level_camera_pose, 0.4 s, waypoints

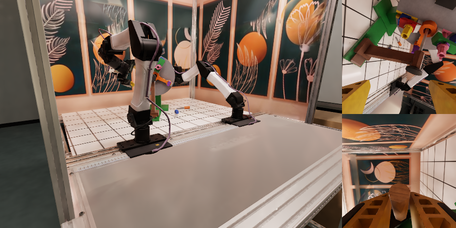R -120 121 1446, -96 0 -27, 0 100 -1, 21. L -188 72 1018, 49 49 72, 29 -87 39, 78. Camera 328, 0 26 96, 100 0 0
R470530611404500473500600499021 L453518504549549572529413539078

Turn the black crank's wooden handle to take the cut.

R476530612403499475499600501018 L453518504549549572530413539079
